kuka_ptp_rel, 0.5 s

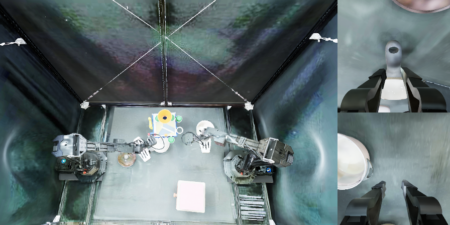R joints -28 -12 37 1 64 -27, 118 -234 104, -1 0 -100, -100 0 1, 25. L joints 10 4 39 19 26 -37, 94 107 37, 20 -34 -92, 86 51 0, 23. Camera -188 -37 1241, 41 1 -91, 1 -100 -1

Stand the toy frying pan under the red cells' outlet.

R: GRIP(27.8)
L: PTP_REL {A1 0.03, A2 0.02, A3 -0.06, A4 -0.02, A5 0.02, A6 0.04}
L: GRIP(0.0)
